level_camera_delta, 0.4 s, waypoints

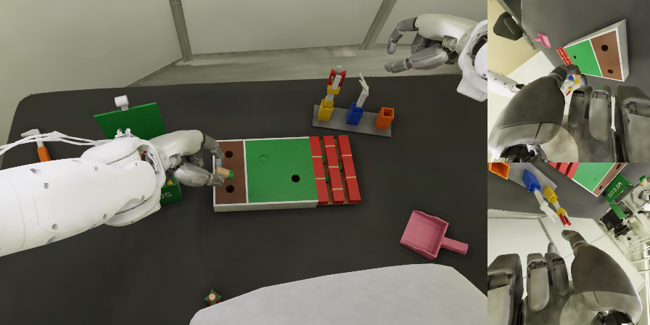R 283 538 495, -46 87 17, -29 3 -96, 28, tips -49 -72 197, -46 -107 197, -28 -73 100, -8 -77 94, 10 -85 84. L -43 612 289, 58 81 -10, -17 24 96, 14, tips -46 81 191, -45 103 189, -28 77 99, -7 79 94, 11 86 83. Camera 766, 0 89 45, 100 0 0

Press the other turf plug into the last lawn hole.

R500500500500500500502t500499500i501501499l500500500 L565465520545530479486
